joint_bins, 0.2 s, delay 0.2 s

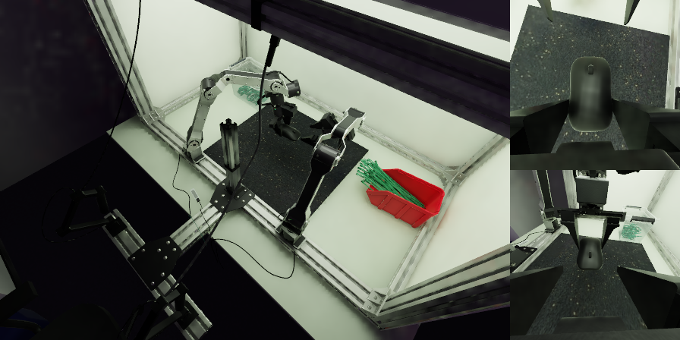R joints 8 114 94 -73 -58 -95, 346 -93 192, -15 83 -53, 98 18 0, 88. L joints -35 112 98 -63 12 42, 324 16 152, 5 -31 -95, -98 -19 1, 63. Camera -370 -446 958, 44 40 -80, 68 -73 1

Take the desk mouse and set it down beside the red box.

142 126 113 163 129 154 255 128 128 128 128 128 128 67
